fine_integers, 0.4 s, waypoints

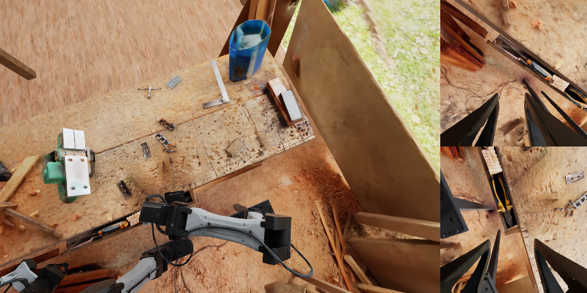R 171 77 156, 21 22 -95, 95 -26 15, 69. L 105 526 153, 20 14 -97, 57 -82 0, 41. Camera 141 -98 871, 25 -10 -96, -37 -93 0
17055,7682,15603,-24111,-18901,-4675,6866,10482,52580,15282,-29086,-9101,-3664,4097

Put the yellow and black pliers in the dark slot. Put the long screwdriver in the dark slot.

15578,6637,15187,-24003,-18734,-3925,6948,10528,52585,15227,-29042,-9172,-3613,4066
